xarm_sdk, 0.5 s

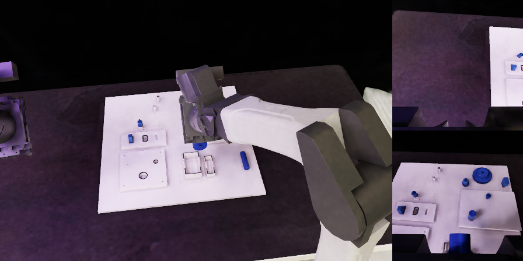R 420 -126 107, 73 1 -68, -3 -100 -4, 29. L 377 227 192, 64 0 -77, 0 -100 0, 25. Camera -128 -10 731, 67 -14 -73, -21 -98 -1
right.set_servo_cartesian([419.5, -126.0, 106.6, -176.8, -46.9, -3.8])
right.set_gripper_position(336)
left.set_servo_cartesian([377.1, 227.2, 192.2, -179.9, -39.7, -0.1])
left.set_gripper_position(291)

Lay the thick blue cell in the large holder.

right.set_servo_cartesian([407.4, -114.7, 82.5, -180.0, -42.6, -5.2])
right.set_gripper_position(1)
left.set_servo_cartesian([377.1, 227.2, 192.1, -179.8, -39.7, -0.1])
left.set_gripper_position(288)
